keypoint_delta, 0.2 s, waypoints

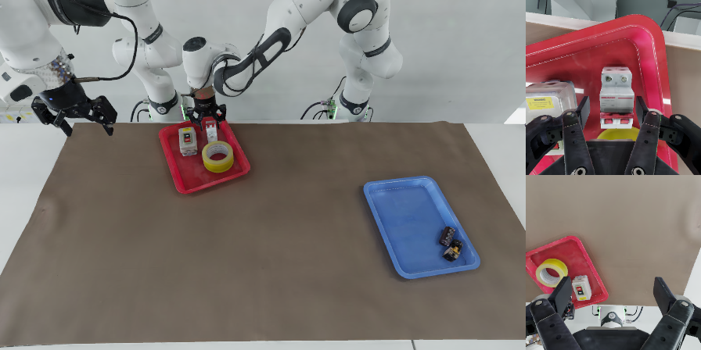R -389 523 494, 0 100 8, -100 0 -5, 89. L -185 837 831, 0 100 0, 99 0 16, 60. Camera 889, 2 81 59, 100 -2 0

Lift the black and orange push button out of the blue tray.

L502492501504499500495499499
